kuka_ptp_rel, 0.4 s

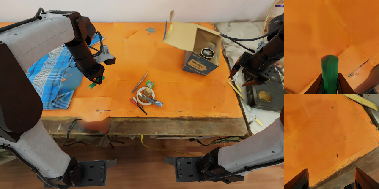R joints -26 107 92 -77 0 15, 304 -380 139, -3 2 -100, -66 -75 0, 54. L joints -7 114 90 -73 6 39, 342 170 89, -13 -9 -99, -70 -69 16, 16. Camera 57 3 567, 41 -3 -91, -4 -100 2

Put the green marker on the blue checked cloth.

R: PTP_REL {A1 9.61, A2 -1.64, A3 -2.41, A4 0.69, A5 -0.14, A6 8.78}
R: GRIP(50.6)
L: PTP_REL {A1 8.94, A2 -0.02, A3 -0.12, A4 0.54, A5 -1.21, A6 6.52}
L: GRIP(0.0)
